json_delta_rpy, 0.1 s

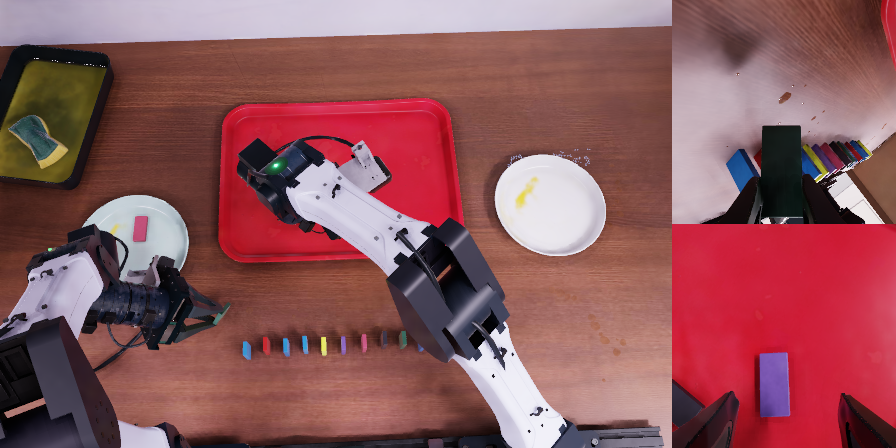R 395 -17 64, 35 -48 -80, -85 -52 -6, 46. L 218 205 63, 2 -70 -71, 64 -54 55, 19. Camera 27 28 902, 36 -1 -93, -4 -100 0

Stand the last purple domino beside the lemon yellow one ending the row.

{"right": {"position": {"x": 1.4, "y": 1.3, "z": -7.5}, "rotation": {"roll": -1.5, "pitch": -0.3, "yaw": 0.3}, "grip": 0.48}, "left": {"position": {"x": -4.3, "y": -0.1, "z": -1.0}, "rotation": {"roll": -0.2, "pitch": 2.9, "yaw": 2.9}, "grip": 0.14}}
